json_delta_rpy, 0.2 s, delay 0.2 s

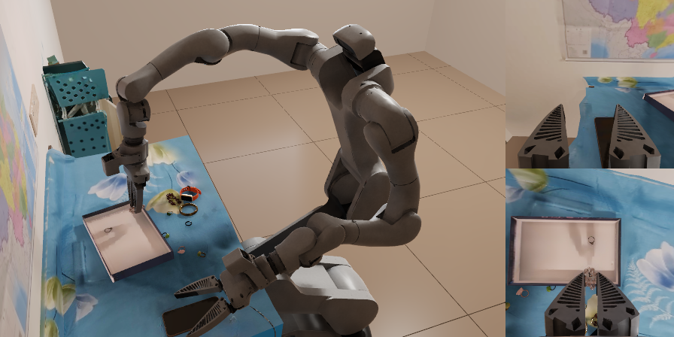R 475 -167 62, 11 1 -99, 23 -97 1, 27. L 423 336 96, 93 0 -38, 0 -100 0, 119. Base. Camera 525 1131 1060, -27 -78 -56, -95 33 0

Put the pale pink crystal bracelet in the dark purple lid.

{"right": {"position": {"x": 3.6, "y": 10.5, "z": -4.1}, "rotation": {"roll": 0.1, "pitch": -0.6, "yaw": 1.6}, "grip": 0.18}}
